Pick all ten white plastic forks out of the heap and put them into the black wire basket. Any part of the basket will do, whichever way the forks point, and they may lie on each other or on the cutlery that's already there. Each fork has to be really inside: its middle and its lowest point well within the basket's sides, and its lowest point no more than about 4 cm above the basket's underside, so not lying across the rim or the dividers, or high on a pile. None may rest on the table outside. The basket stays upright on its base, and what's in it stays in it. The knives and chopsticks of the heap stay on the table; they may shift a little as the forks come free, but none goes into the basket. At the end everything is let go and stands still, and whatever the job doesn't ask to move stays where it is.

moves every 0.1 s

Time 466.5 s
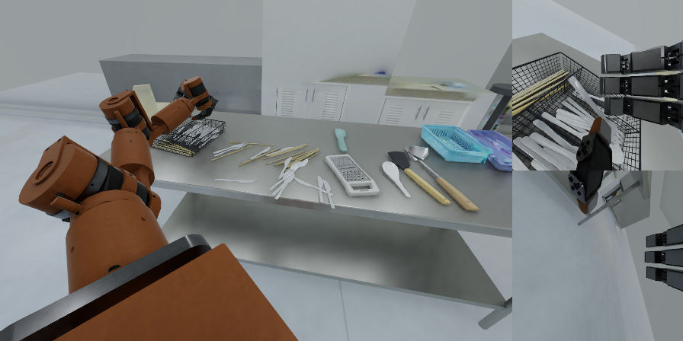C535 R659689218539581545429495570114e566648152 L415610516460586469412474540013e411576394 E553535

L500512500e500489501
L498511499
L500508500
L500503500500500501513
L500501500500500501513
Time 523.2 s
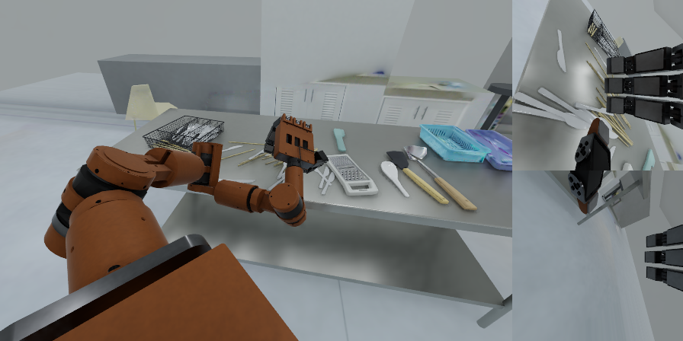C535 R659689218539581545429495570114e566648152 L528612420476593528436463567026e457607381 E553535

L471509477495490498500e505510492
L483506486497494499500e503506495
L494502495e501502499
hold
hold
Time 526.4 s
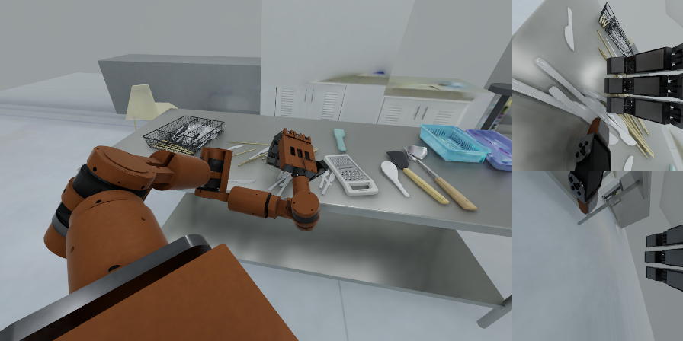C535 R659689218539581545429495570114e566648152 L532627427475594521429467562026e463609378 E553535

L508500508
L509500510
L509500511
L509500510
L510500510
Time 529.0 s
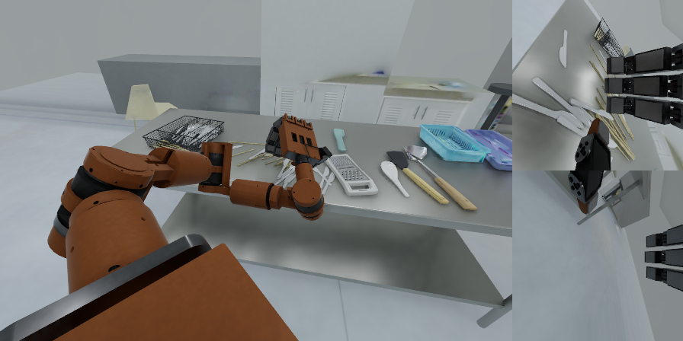C535 R659689218539581545429495570114e566648152 L527614423472593523426464557026e464606379 E553535

L437507448500493498500e480516496
L445510455497495497500e482513497
L463509471496496498500e489508498
L486504489e496503499
L497501499
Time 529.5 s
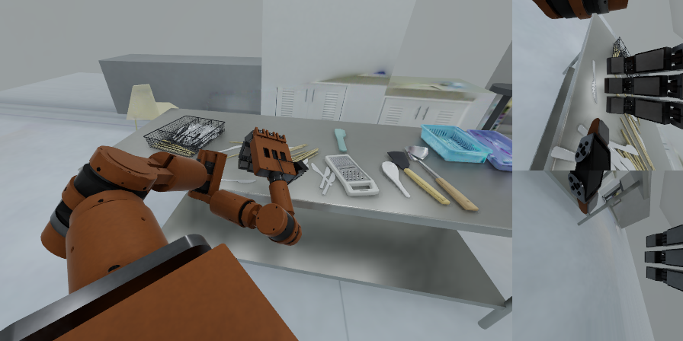C535 R659689219539581545429495570114e566648152 L506617407472594517421467552026e457612378 E553535

hold
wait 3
L501506500
L501513500
L500515500
L500513499
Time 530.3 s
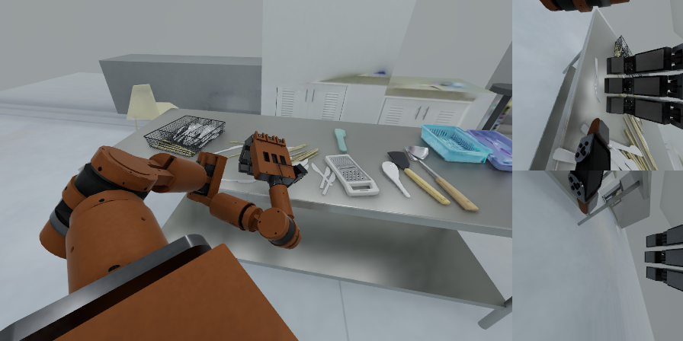C535 R659689218539581545429495570114e566648152 L507621407472595518421467552026e457613377 E553535

L500512500
L500513500
L500510500
L500507500
L500506500e495508495
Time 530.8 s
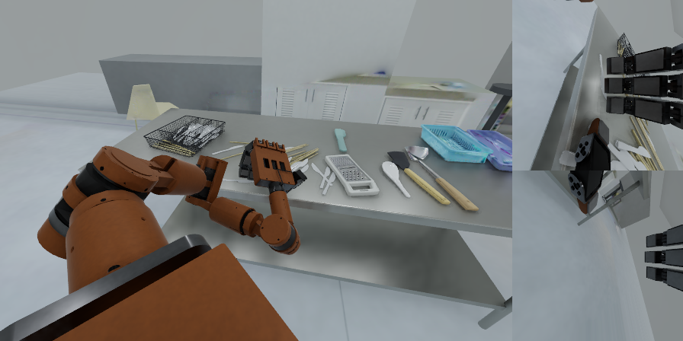C535 R659689218539581545429495570114e566648152 L507627407472594518421467552026e456615375 E553535

L504504504e497506496
L508501508
L509500510
L509500510
L509500510
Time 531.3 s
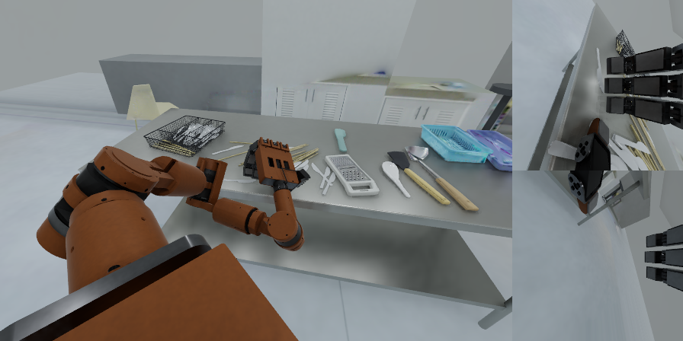C535 R659689218539581545429495570114e566648152 L511628411472594518421467552026e456616374 E553535

L510501510
L510501510
L507500508
L507500508
L509500509
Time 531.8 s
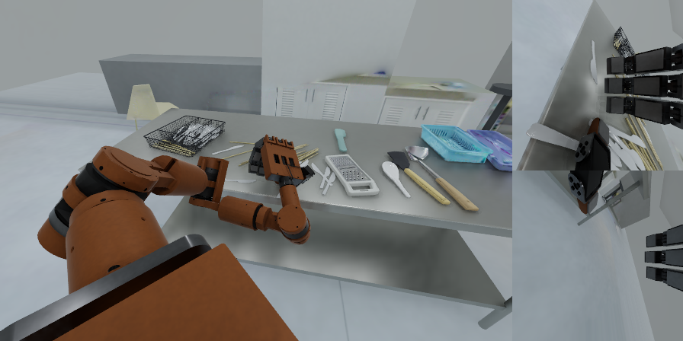C535 R659689218539581545429495570114e566648152 L515628416472594518421467552026e458616374 E553535

L510500510
L509500510
L509500510
L509500510
L509500509
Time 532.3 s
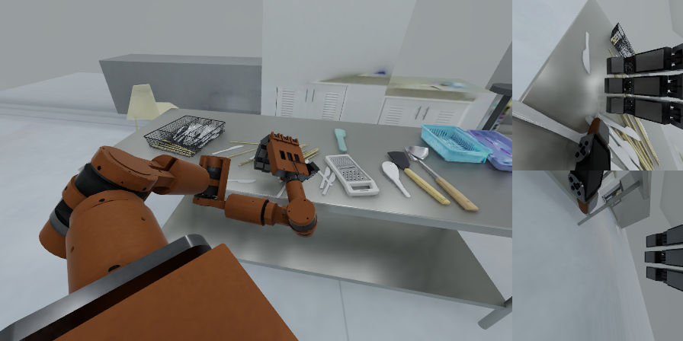C535 R659689218539581545429495570114e566648152 L520628422472594518421467552026e461615374 E553535

L508501508
L504500504
hold
hold
L500495500
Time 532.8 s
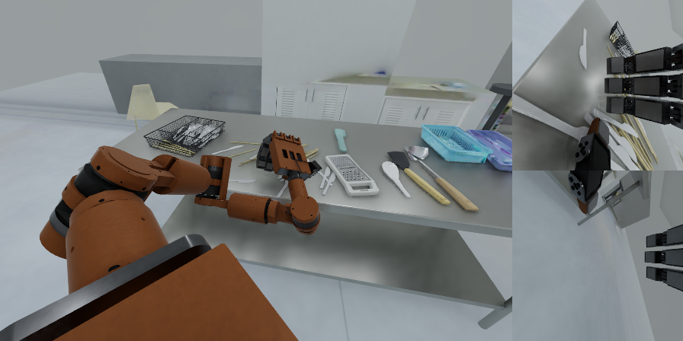C535 R659689218539581545429495570114e566648152 L522627423472594518421467552026e462614374 E553535

L500489500
L501490500
L500490501
L500487500
L500486500
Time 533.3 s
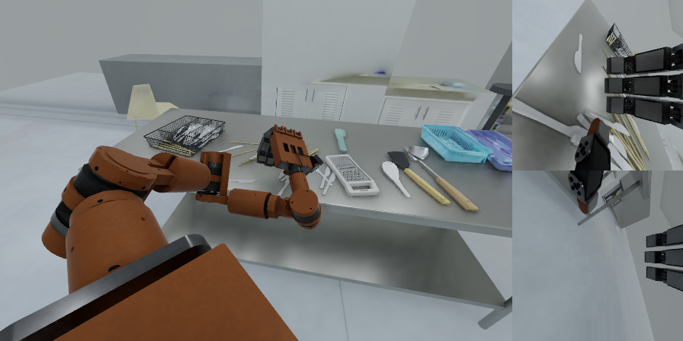C535 R659689218539581545429495570114e566648152 L522621423472594518422467552026e463612376 E553535

L500486500
L500490500
L500496500
hold
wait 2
L498500493e500503498
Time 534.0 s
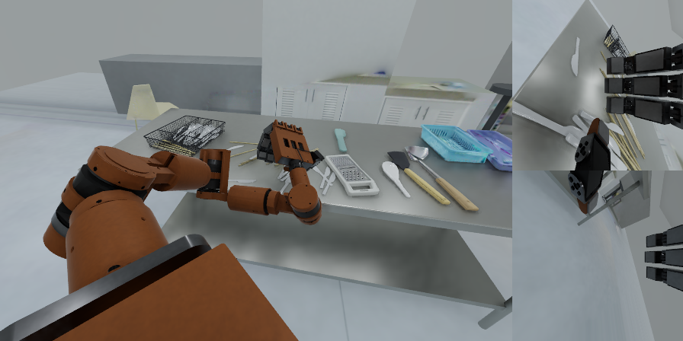C535 R659689218539581545429495570114e566648152 L522618423472594518421467552026e463611376 E553535

L493498475502500501500e502510491
L486498456502499501500e504517484
L481500448500498499500e506521480
L480501453499497498500e505519480
L486501469e504512486
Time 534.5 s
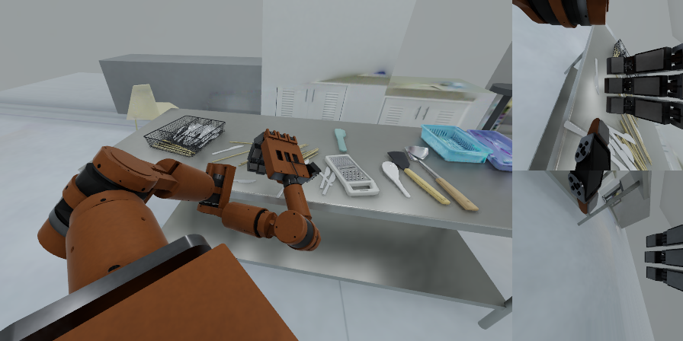C535 R659689218539581545429495570114e566648152 L514617402471594517419466549026e465618369 E553535

L495501488e502505494
L500501498
hold
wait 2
L500506500
L500512499
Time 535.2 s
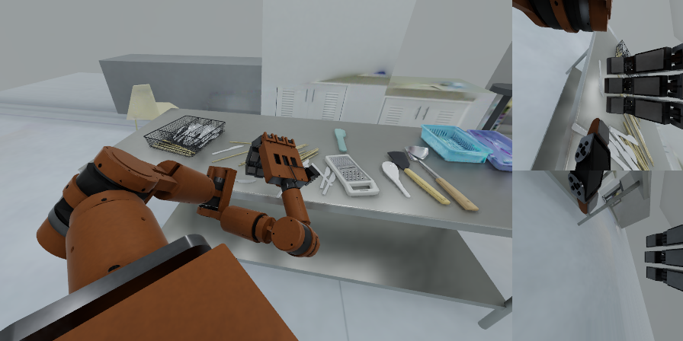C535 R659689218539581545429495570114e566648152 L513618400472594517419467549026e465620368 E553535

L500514499499499500500
L500512500
L499512500
L500513500
L500510500
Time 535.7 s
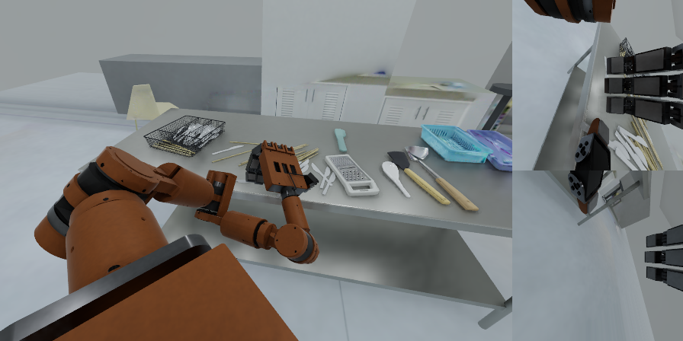C535 R659689218539581545429495570114e566648152 L513625400472595516419467548026e464622366 E553535

L500507500
L500506500
L503503505
L507501510
L508500511
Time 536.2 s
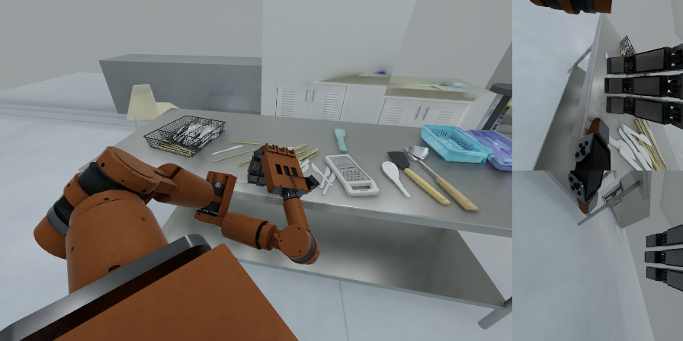C535 R659689218539581545429495570114e566648152 L515628402471594516419467549026e464623365 E553535

L508500511
L508501511
L508500511
L505500507
L505500507
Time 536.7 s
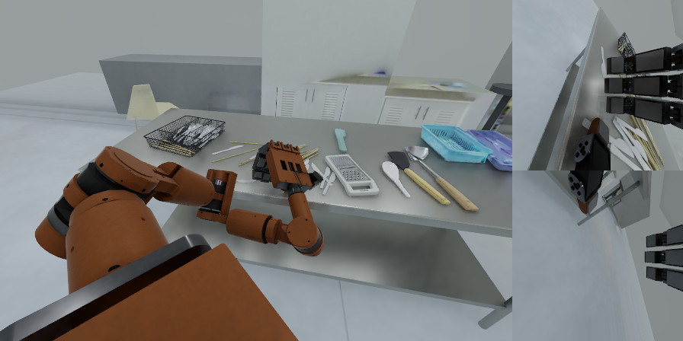C535 R659689218539581545429495570114e566648152 L518628406471594516419467549026e465621366 E553535

L507500510
L508500511
L508500511
L509500512
L508500512
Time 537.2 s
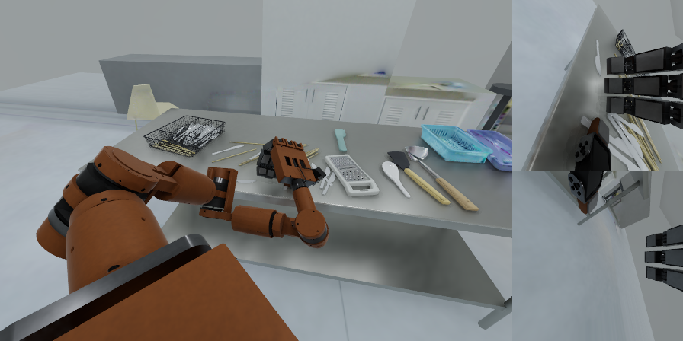C535 R659689218539581545429495570114e566648152 L523628413471594516419467549026e467620367 E553535

L505500507
L505500506
L507501509
L508500511
L508500512
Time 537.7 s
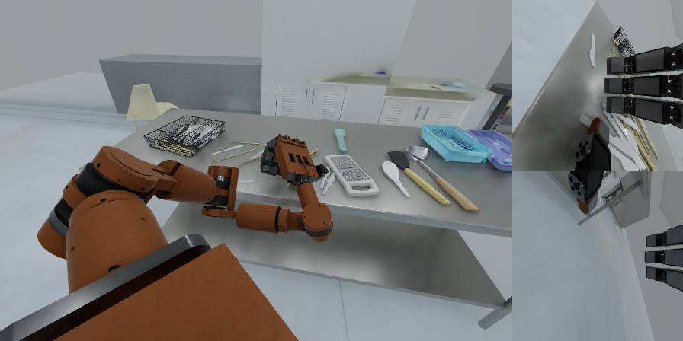C535 R659689218539581545429495570114e566648152 L526628418471594516419467549026e469619367 E553535

L509500512
L508500511
L505500506
L502500502
hold
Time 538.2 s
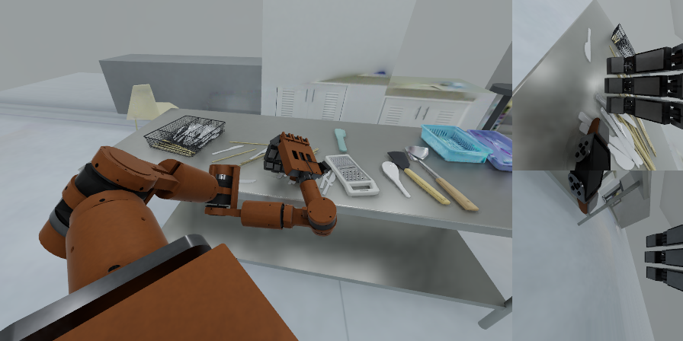C535 R659689218539581545429495570114e566648152 L529628421471594516419467549026e470618367 E553535

L500494500
L500488500
L500491500
L500490500
L500487500
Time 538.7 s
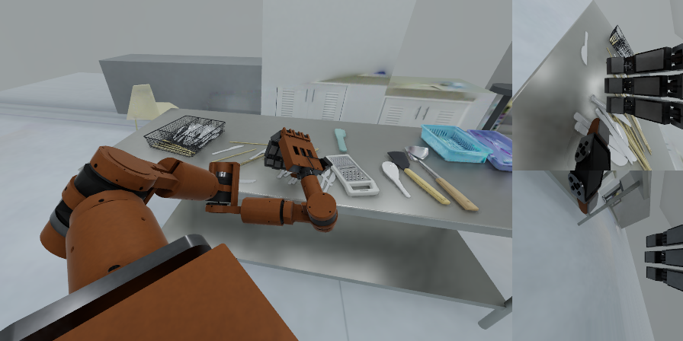C535 R659689218539581545429495570114e566648152 L529624421471594516419467549026e471616368 E553535

L501486501
L500486501
L500487500
L500487500
L500492500
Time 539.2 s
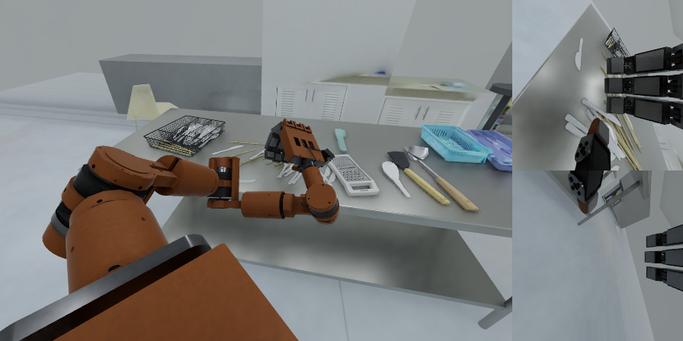C535 R659689218539581545429495570114e566648152 L529616421471594517419467549026e472613370 E553535

L500498500
hold
hold
L518499496501508500500e501497502
L557498484501525499500e502489507
L581502468500536500500e504484510
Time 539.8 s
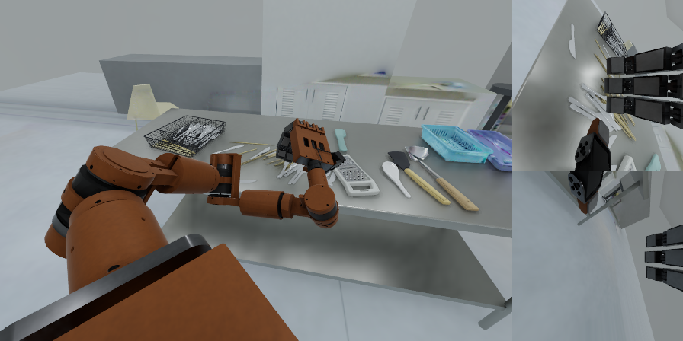C535 R659689218539581545429495570114e566648152 L545615417477595523432468566026e472611372 E553535

L564505468500529501500e504486508
L526503485500512501500e502494503
L504501497
hold
hold
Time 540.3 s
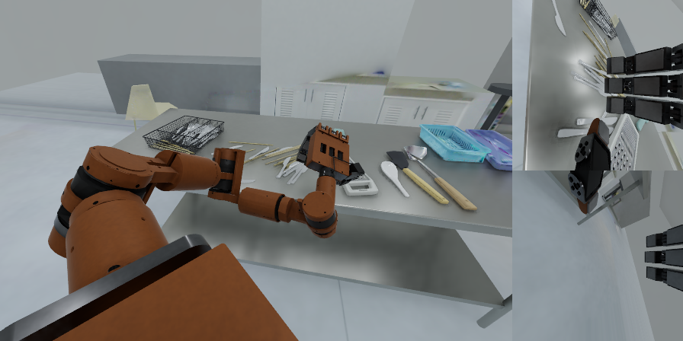C535 R659689218539581545429495570114e566648152 L557617410481594527447467578026e473608374 E553535

hold
L500506500
L501512500
L501514500
L501514500
L501510500
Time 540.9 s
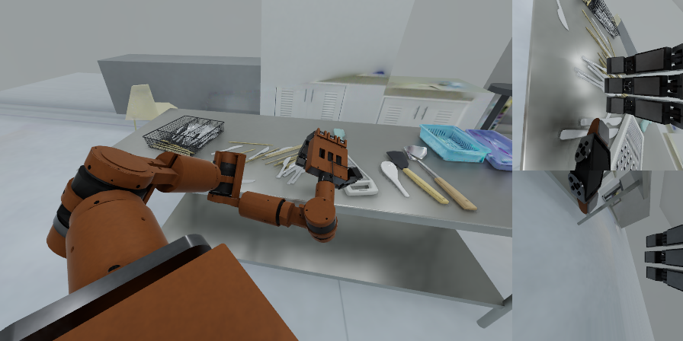C535 R659689218539581545429495570114e566648152 L557622411481595527446467577026e473610372 E553535

L500511500
L500513500
L500510500
L500507500
L500506500
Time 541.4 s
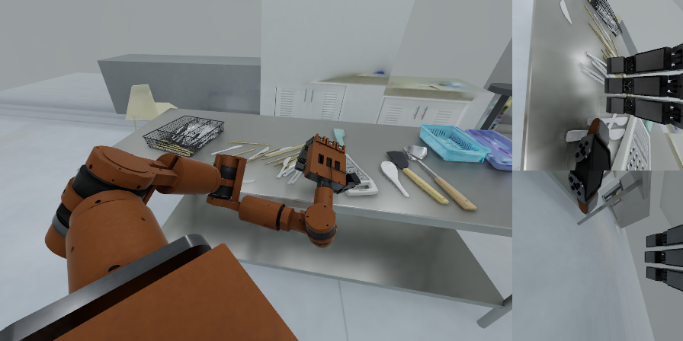C535 R659689218539581545429495570114e566648152 L557626411481595527446467577026e472612371 E553535

L494504501
L489501503
L487500504
L487500504
L487501504
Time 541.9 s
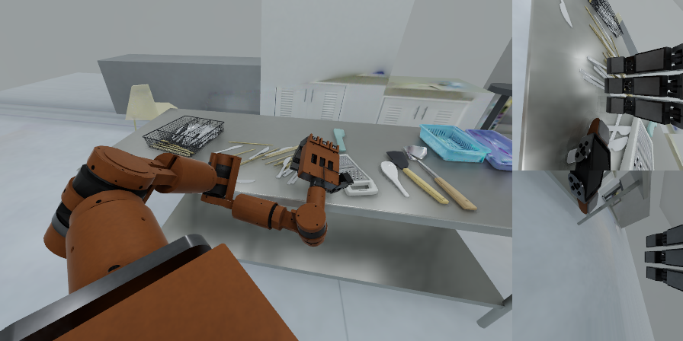C535 R659689218539581545429495570114e566648152 L551627412482594527446467578026e467612374 E553535

L487501504
L487500504
L487500504
L486501504
L487501504
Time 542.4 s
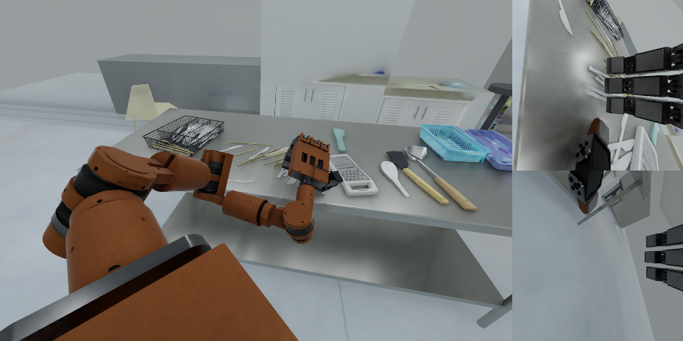C535 R659689218539581545429495570114e566648152 L544627415481594527446467577026e461611377 E553535

L493500502
hold
L500495500
L500489500
L500490500
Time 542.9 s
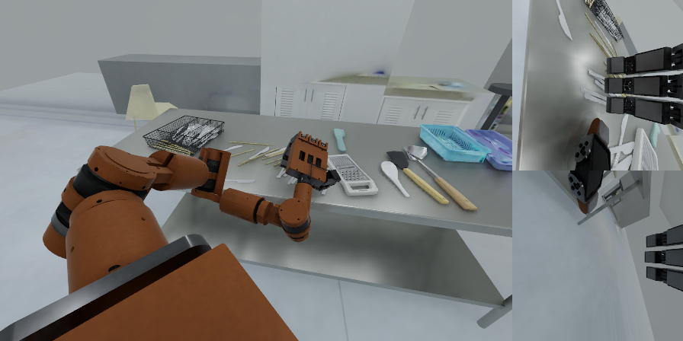C535 R659689218539581545429495570114e566648152 L543625414481594527447467578026e460610378 E553535

L500490500
L500488500
L500486500
L500486500
L500486500
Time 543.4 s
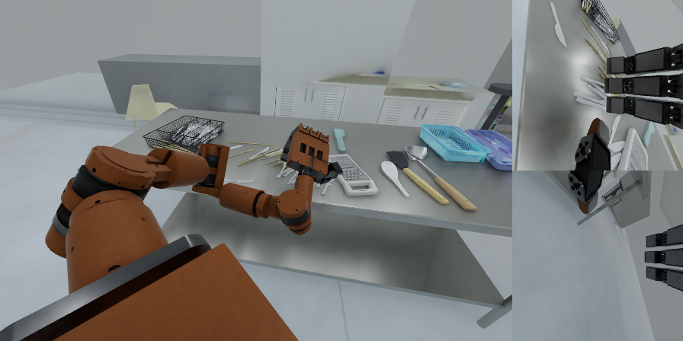C535 R659689218539581545429495570114e566648152 L543618414481594527447467578026e461607380 E553535

L501487500e505487506
L501492500e504490505
L500497501
L500500500
hold
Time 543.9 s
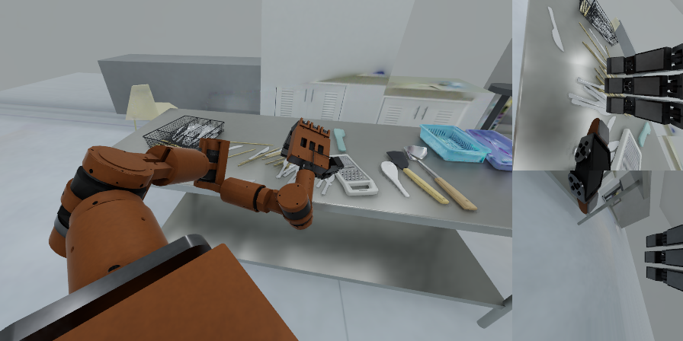C535 R659689218539581545429495570114e566648152 L543614415481594527446467577026e463604381 E553535

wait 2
L509503498500499500500e510504494
L529508492500497500500e531511480
L542511484500496500500e545514469
L534510484500497500500e537510472
L515504491e516504487
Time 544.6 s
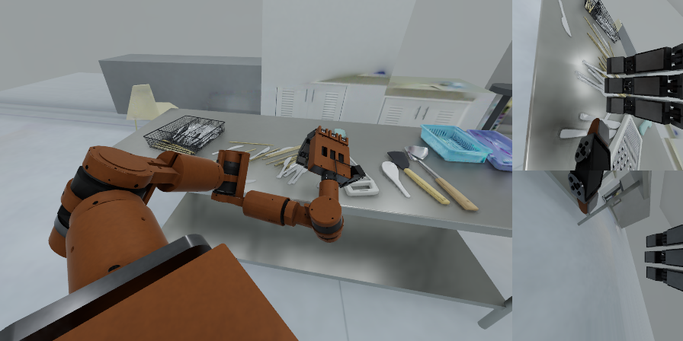C535 R659689218539581545429495570114e566648152 L557619409480594526443467576026e476608372 E553535

L503501498
hold
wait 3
L500506500
L500512500
L500514501
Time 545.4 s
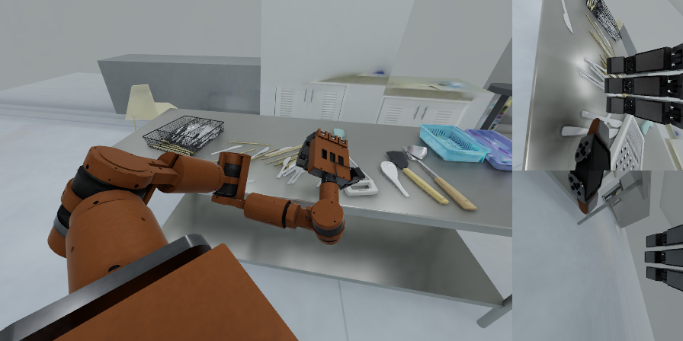C535 R659689218539581545429495570114e566648152 L557622410480595526442467575026e476610370 E553535

L500514501
L500513501
L500509500
L500505499
L500504500
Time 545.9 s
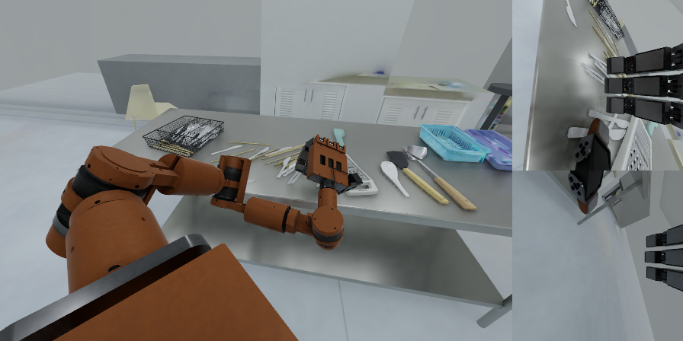C535 R659689218539581545429495570114e566648152 L557627410480595526442467575026e475611369 E553535

L500505500
L500503500
hold
L495501501
L490500503
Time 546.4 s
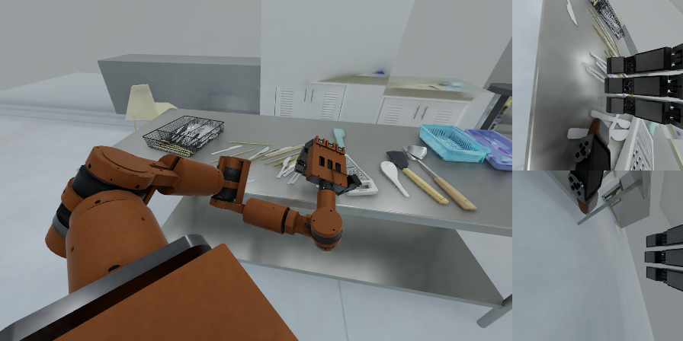C535 R659689218539581545429495570114e566648152 L556627410480594526442467575026e474612370 E553535

L489500504
L489500504
L488501504
L488501504
L488500504
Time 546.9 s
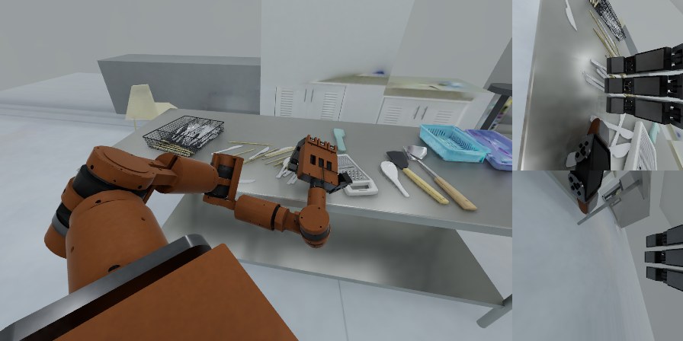C535 R659689218539581545429495570114e566648152 L550627413481595526442467575026e469612373 E553535

L488500504
L488501504
L488501504
L493500502
hold
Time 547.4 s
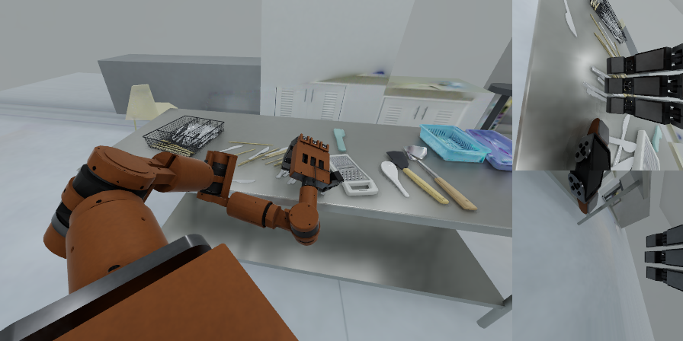C535 R659689218539581545429495570114e566648152 L545627414480595526442467575026e464611376 E553535

L500494500
L500488500
L500487500
L500487500
L500491500
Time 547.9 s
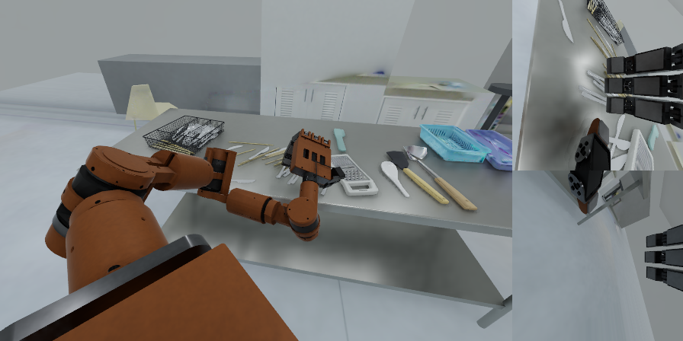C535 R659689218539581545429495570114e566648152 L545622414480594526443467575026e465609377 E553535

L500491500
L500488500
L501486500
L500486500
L500491500
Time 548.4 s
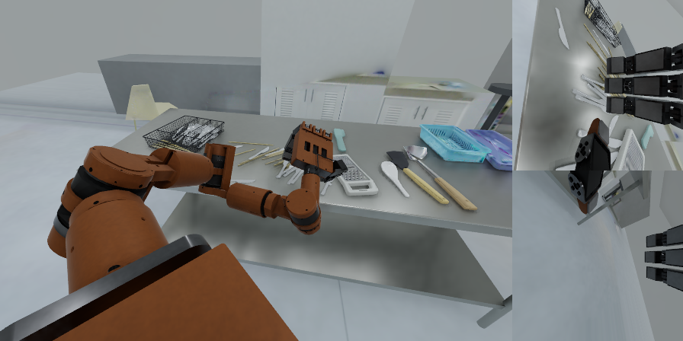C535 R659689218539581545429495570114e566648152 L545616414480594526443467575026e466607378 E553535

L500497500
hold
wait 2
L517504492500504500500e508501496
L548510474500512500500e521504488
L553511469500514500500e522504486
